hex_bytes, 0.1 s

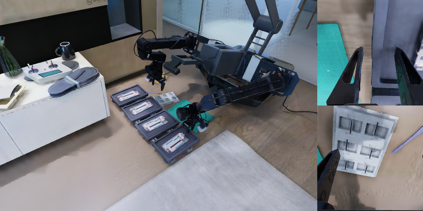R -11 896 1242, -7 100 -6, -61 0 79, 101. L 198 949 852, 0 100 0, -78 0 -62, 35. Camera 1024, 0 66 75, 100 0 0

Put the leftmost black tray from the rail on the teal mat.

8008008008008008000008008017F7800800800A91
